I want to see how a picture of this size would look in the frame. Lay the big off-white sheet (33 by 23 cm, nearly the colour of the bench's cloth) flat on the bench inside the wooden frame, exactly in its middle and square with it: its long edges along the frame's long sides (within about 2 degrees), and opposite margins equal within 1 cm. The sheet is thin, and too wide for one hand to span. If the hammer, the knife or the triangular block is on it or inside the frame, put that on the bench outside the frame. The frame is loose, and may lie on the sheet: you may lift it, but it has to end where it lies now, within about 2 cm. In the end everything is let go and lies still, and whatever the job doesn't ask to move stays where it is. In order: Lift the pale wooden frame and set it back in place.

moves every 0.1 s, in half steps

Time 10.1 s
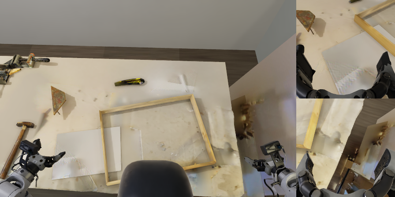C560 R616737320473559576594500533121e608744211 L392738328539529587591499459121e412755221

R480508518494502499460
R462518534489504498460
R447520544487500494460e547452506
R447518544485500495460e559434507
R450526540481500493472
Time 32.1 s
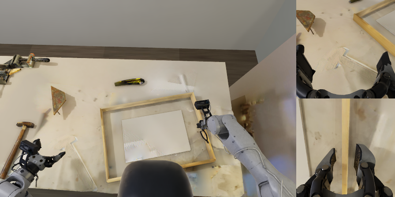C560 R569771366486592538598506521042e615713272 L392738328539529587591499459121e412755221

R502502499500500500524
R502502499500500500511
hold
hold
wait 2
R500460500
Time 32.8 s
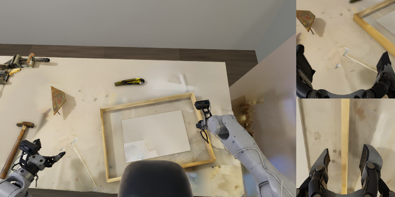C560 R569771366486592537598507521060e616712272 L392738328539529587591499459121e412755221

R500418500
R507388510514502500500
R513388513526502500500
R520394509532502498500
R524394508534504497500
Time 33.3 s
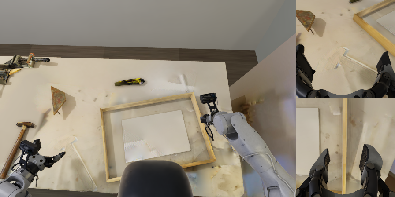C560 R571747367487585552598503520060e620706268 L392738328539529587591499459121e412755221

R517434504521502499500
R507474500507502500500
hold
hold
hold
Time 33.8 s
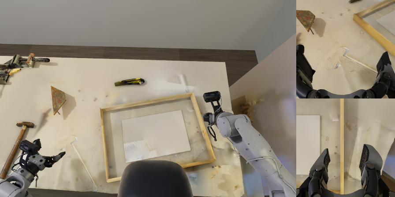C560 R573741367488582557598501519060e622705265 L392738328539529587591499459121e412755221

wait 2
R501526502
R501554502
R502578499494500499500
R502580499494498499500
R500576500494498499500
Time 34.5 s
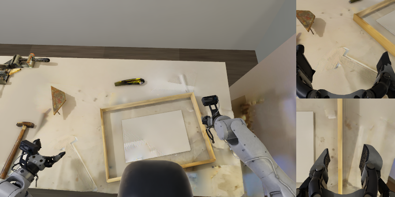C560 R573754368488582556598501519060e622709264 L392738328539529587591499459121e412755221

R499572498
R497550499
R497542499
R497536499e493522500
R498538497e493522500
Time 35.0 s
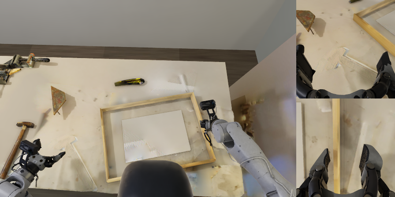C560 R574765368488583555598501520060e621712264 L392738328539529587591499459121e412755221

R496532498
R498524501497500499500
R498516501
R500512500
R504508499
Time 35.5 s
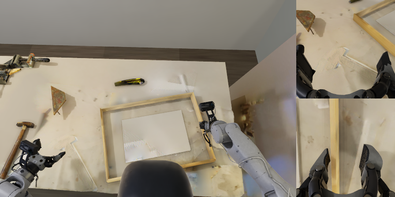C560 R574769368488583554598501520060e620714264 L392738328539529587591499459121e412755221

R507508500
R510506501
R513504501
R511504502
R510502501
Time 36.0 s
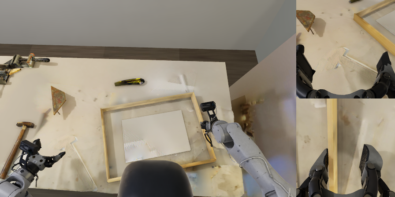C560 R575769369488583554598501520060e620714264 L392738328539529587591499459121e412755221

R506502501
R503502501
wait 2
R494498499
R483494496
R479464497
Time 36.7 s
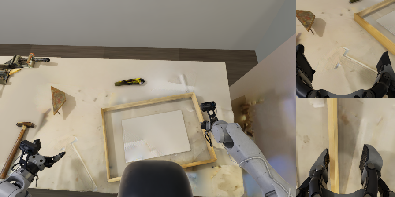C560 R575769368489584554598501519060e620714264 L392738328539529587591499459121e412755221

R479434497
R486404504
R491394504
R493390504
R492390503
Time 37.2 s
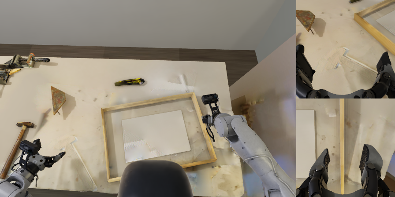C560 R573747367489584553598501519060e620708266 L392738328539529587591499459121e412755221

R493430504
R493470504
R494500499
R494500499
R494500499
R494500499
hold
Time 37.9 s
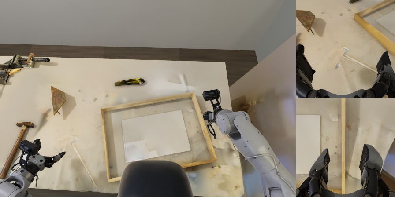C560 R572741368489583554598501519060e620706268 L392738328539529587591499459121e412755221

hold
hold
hold
hold
hold
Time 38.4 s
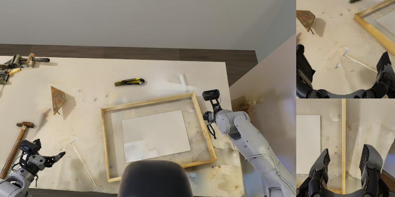C560 R572741368488583554598501520060e620706268 L392738328539529587591499459121e412755221

hold
hold
hold
hold
hold
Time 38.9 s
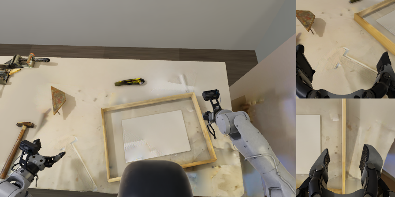C560 R572741368488583554598501520060e620706268 L392738328539529587591499459121e412755221

done
